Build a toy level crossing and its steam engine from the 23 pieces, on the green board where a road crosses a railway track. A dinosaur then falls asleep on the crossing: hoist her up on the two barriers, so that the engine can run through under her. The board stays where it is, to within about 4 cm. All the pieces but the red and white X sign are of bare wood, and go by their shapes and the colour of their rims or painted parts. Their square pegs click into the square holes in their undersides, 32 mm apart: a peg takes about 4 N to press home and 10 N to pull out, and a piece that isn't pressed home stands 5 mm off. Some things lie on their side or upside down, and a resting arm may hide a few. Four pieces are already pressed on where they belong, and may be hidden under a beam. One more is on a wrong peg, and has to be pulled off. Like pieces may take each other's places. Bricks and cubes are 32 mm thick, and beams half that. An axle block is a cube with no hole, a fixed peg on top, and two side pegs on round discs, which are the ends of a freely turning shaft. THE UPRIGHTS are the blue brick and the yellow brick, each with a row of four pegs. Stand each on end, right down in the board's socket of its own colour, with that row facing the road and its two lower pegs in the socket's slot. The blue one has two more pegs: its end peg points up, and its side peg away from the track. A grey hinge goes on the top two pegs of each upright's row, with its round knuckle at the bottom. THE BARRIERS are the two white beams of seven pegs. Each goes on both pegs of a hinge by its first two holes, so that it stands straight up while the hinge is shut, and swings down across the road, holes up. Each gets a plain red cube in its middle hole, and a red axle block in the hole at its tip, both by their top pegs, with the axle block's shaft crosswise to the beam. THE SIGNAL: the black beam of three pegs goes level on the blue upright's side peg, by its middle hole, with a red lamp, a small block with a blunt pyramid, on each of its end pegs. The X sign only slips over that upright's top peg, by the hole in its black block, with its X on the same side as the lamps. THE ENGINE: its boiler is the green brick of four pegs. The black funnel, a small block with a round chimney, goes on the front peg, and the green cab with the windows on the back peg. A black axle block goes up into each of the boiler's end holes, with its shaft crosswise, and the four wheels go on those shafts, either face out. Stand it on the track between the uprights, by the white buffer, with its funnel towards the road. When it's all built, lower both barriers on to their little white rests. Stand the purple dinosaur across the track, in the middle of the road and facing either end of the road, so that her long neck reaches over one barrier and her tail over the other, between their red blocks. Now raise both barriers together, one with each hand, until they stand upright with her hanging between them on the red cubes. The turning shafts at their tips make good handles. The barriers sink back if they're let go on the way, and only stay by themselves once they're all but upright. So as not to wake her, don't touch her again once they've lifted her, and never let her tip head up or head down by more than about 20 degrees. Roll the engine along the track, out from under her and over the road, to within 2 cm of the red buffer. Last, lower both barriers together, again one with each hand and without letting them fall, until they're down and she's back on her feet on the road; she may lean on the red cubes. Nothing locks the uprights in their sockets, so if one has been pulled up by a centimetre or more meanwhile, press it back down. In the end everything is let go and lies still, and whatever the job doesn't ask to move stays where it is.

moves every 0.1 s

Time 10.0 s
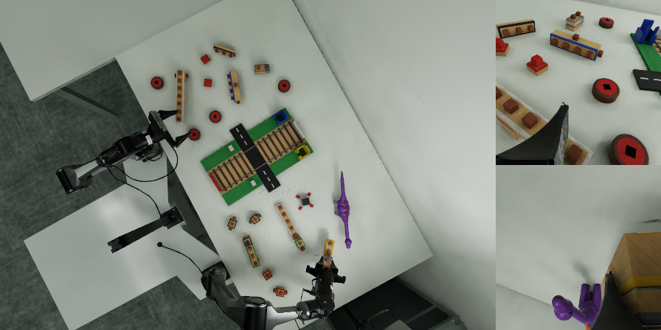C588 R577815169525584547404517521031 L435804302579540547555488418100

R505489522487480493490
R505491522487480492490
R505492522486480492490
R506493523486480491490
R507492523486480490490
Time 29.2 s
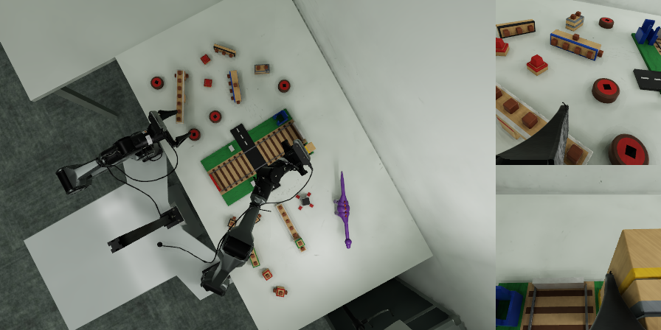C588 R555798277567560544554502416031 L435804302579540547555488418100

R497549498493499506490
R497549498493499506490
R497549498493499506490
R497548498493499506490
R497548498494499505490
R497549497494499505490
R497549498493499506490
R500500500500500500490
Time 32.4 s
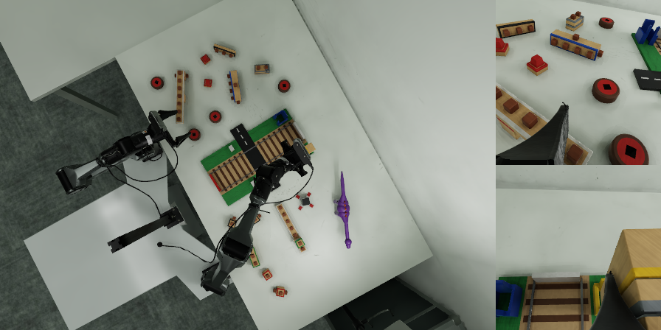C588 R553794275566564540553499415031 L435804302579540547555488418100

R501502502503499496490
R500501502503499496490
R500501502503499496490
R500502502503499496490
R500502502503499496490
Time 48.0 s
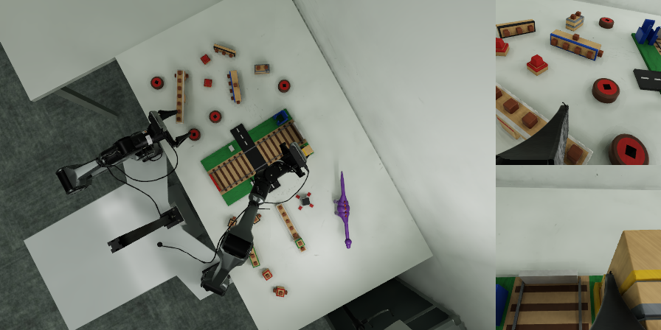C588 R555805275570557543553499415031 L435804302579540547555488418100

R499520502
R498523503
R498522503499499503490
R498522503499499503490
R498522503499499503490
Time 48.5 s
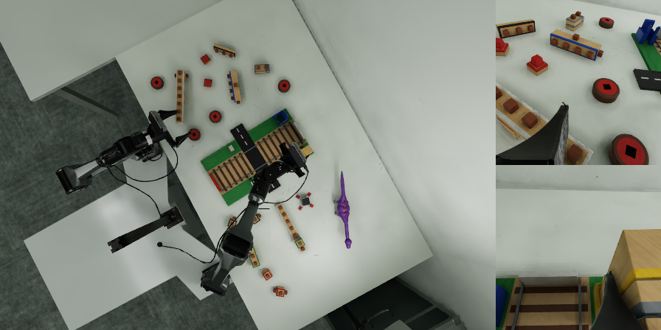C588 R555806275571556543553499415031 L435804302579540547555488418100

R498521503499499504490
R498517502499499503490
R498509501
R499505500
R498505501
R498505501
R498504501
R499504500
R499504500
R499504501
R499504501
R499503501
R499503501
R499503501
R499503501
R498503501
R499503501
R501500500
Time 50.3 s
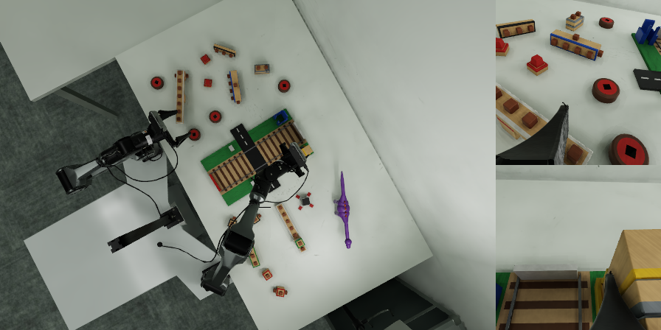C588 R555810275570557543553499415031 L435804302579540547555488418100

R503496500
R502496500500500500514
R501497501500500500508
R500497501500500500506
R503492498
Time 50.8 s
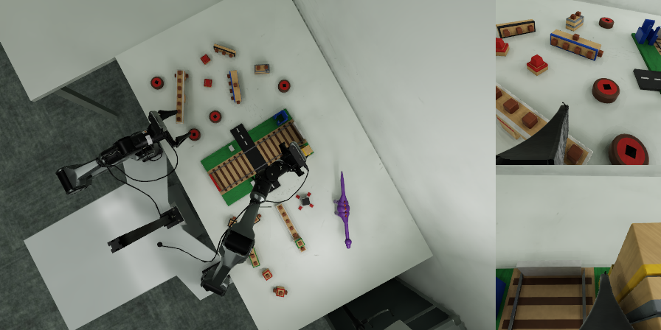C588 R554811276567559544554500416040 L435804302579540547555488418100

R503492498
R504492498
R503492498
R493487493
R483481489
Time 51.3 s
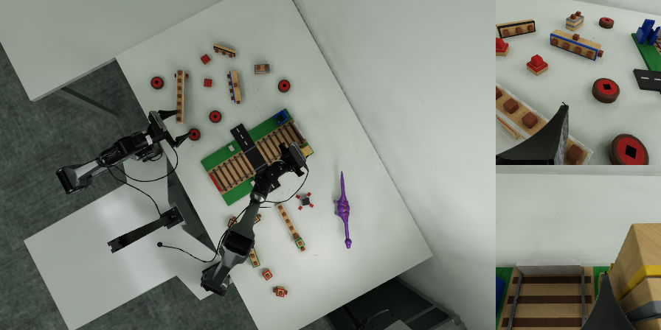C588 R553811275567560544554500416039 L435804302579540547555488418100

R475474483
R470468480
R474466476
R479466474499502498500
R494473467496503499500
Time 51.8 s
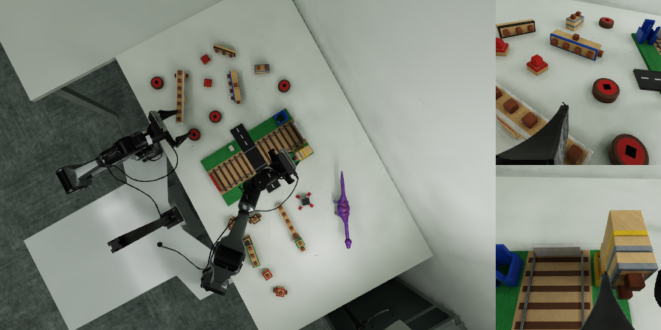C588 R543800268567559544554500416039 L435804302579540547555488418100

R507480460494505501500
R514490455492505503500
R519495450491505504500
R517497455491505503500
R514499456492504504517
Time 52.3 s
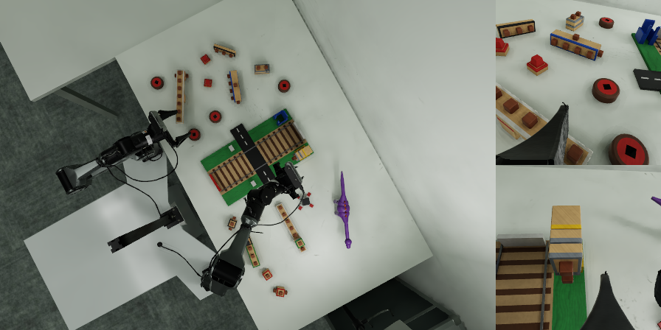C588 R547797253566566535551495414043 L435804302579540547555488418100

R512500455492503504517
R512502452492503505508
R511502450492503505500
R509503450493502506500
R507503449493502506500
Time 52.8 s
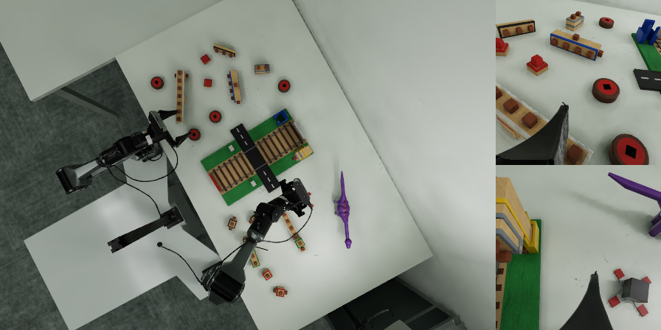C588 R552799235562574526549490413055 L435804302579540547555488418100

R504502465495501504500
R502502466496501505500
R501503462496501505500
R501505454496501507500
R500503466497501505500
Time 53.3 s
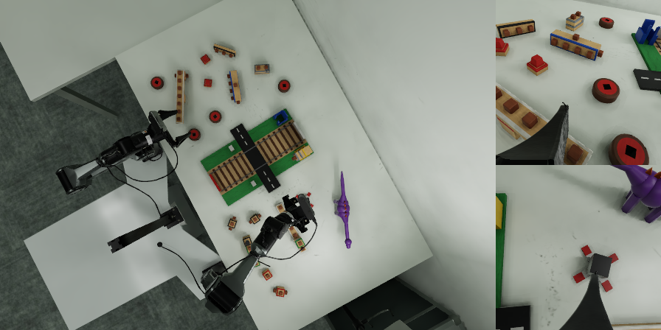C588 R553801220555581520548489413055 L435804302579540547555488418100

R498503467498500504500
R496504463498500505500
R495505456498499506500
R497503468500500504500
R495504470501499503500
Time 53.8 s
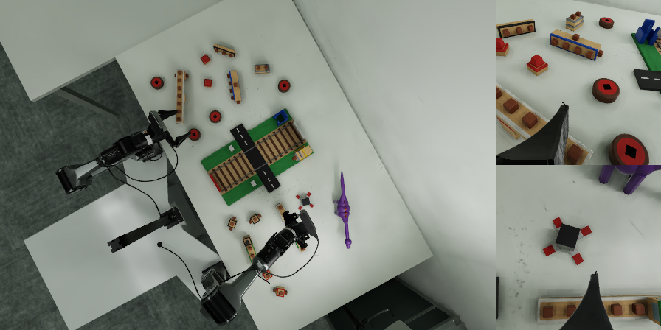C588 R552803206549586518549491413055 L435804302579540547555488418100

R494505467502499503500
R492506459502499504500
R494503471502500503500
R493505473502500502500
R494506473503500501500
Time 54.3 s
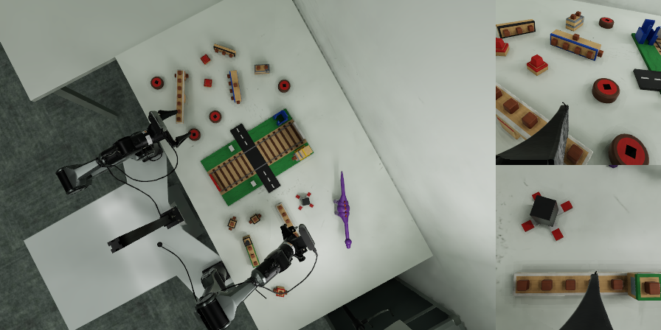C588 R549807193543588520550495413055 L435804302579540547555488418100

R493507471
R494506475503500500500
R495503481
R498504486
R499505490502501499500
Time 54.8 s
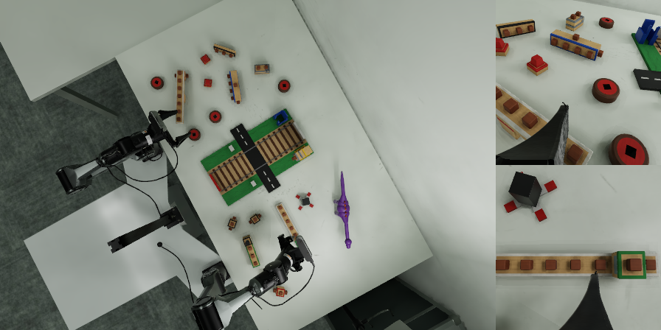C588 R547810185542588523550499413055 L435804302579540547555488418100

R500506492
R500506492
R501506493
R501507493
R500508493501501499500
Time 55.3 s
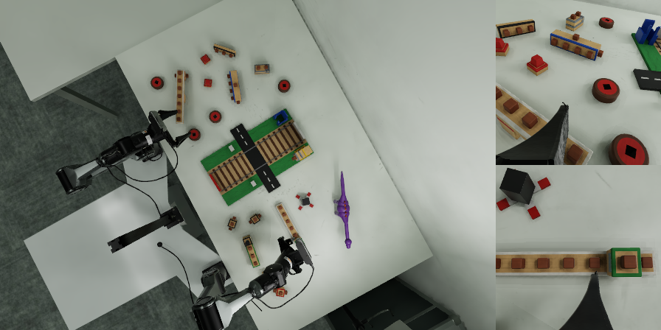C588 R548812182543587524549500413055 L435804302579540547555488418100

R499506494
R499504496
R500502497
R500502498
R500502498
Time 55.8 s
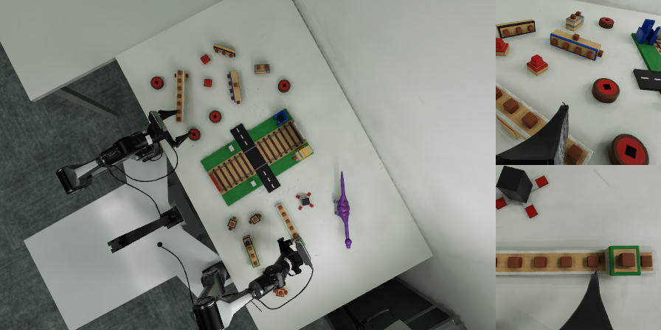C588 R548813182543587524549500413055 L435804302579540547555488418100

R500502498
R499502498
R499501498
hold
hold
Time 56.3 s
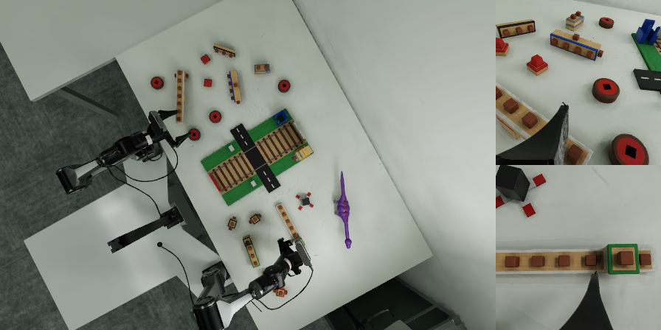C588 R547813181543587524548500413055 L435804302579540547555488418100

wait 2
R503507502 L500495501
R507513503 L500490501501500498500
R509517505 L502475504505500497500
R509518506 L503464507509500496500
R507513505 L503467506509500496500
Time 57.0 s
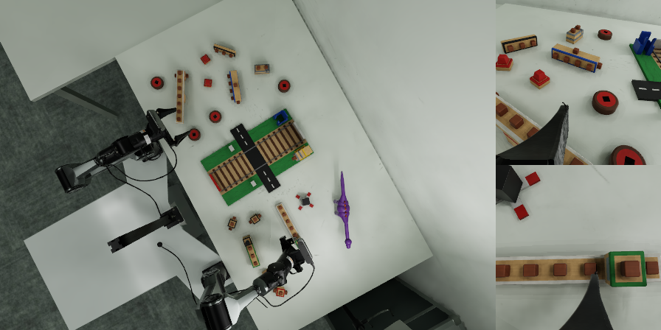C588 R550818182543587524548500412055 L436797303580535549555491417100

R507512505 L505464508514501496500
R507511505 L507460509519502497500
R505508504 L506468508516502498500
R505506505 L507466506518502498460
R506505505 L508464505520503498460
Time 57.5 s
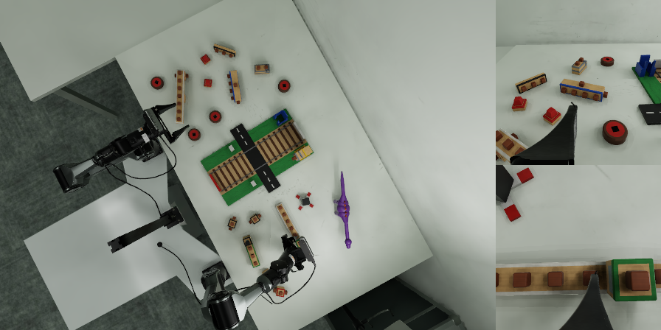C588 R552823182543587523547500412055 L438785306582522553553506415076

R505504505 L510460502523505497470
R504501505 L511458500525506497489
R503498504 L511459497526506498500
R503497504 L512460495526506498500
R503498504500499499460 L512461493526506498500
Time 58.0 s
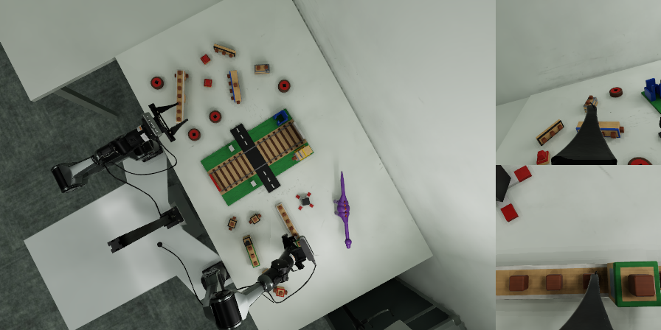C588 R552824183543587523548500412048 L441770305586503551547533418056

R503498504500499499460 L511463492526506498500
R502498503500499499460 L510463491526505498500
R502498502500499499470 L509464490526505498500
R501498501500500499470 L509465489525505498500
R501498500500500499470 L508466488525504497500
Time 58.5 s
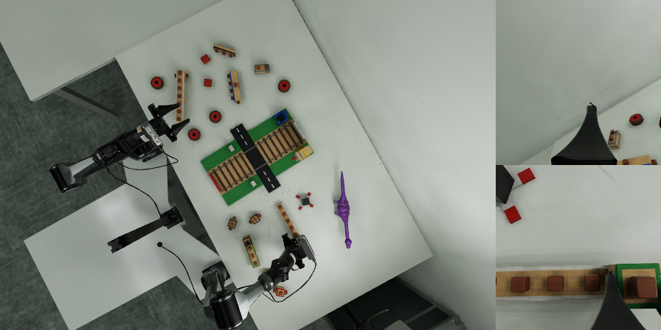C588 R553824184543587524548500412031 L445757301589485542543559432056

L509467486525505497500
L509468484525505497500
R500488500 L509470480525506497500
R499478500 L509472478525507497500
R495470507504503503490 L510476474525509497500
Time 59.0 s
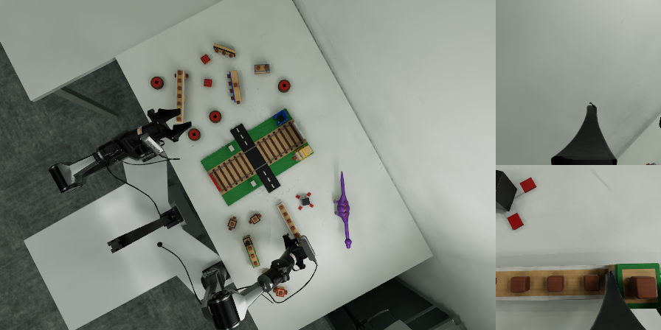C588 R554820184544586524548500412031 L449746294591470528541578452056

R490468513508506506490 L511478471524510498500
R483472519512510509490 L510482468523511498500
R480476523515513511490 L510484466523512498500
R478480525516514513490 L509489463522513498500
R477480526517514513490 L509492461522514498500
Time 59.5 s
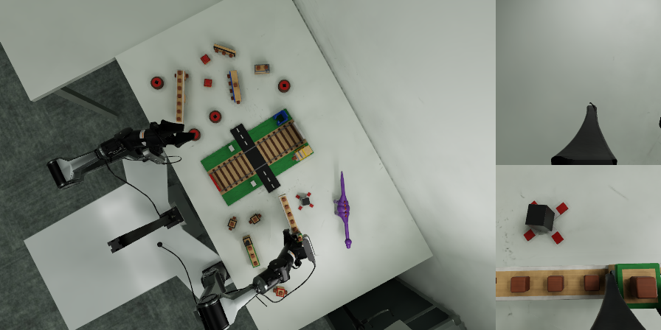C588 R549810192539586532534519408031 L452740281593463502536589473056

R475480526517514514490 L508496459521515499500
R474480527517514514490 L508499458520515500500
R473481527517514515490 L507505457519515501500
R473481527516513516490 L506509458519515502500
R472480526516512516490 L506517462518514505500
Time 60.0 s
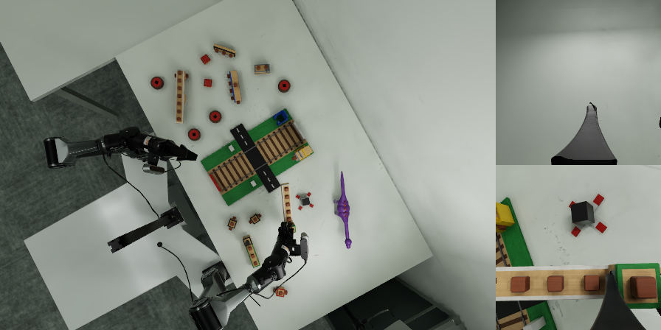C588 R540802202531584543510542410031 L455742263590467470532594492056

R472480526515512516490 L506522465516513507500
R479485518511508512490 L505518474512509506500
R478486517511508513490 L503521475510509507500
R476484518511507514490 L503526476510509510500
R478486516510506512490 L503523481508507509500
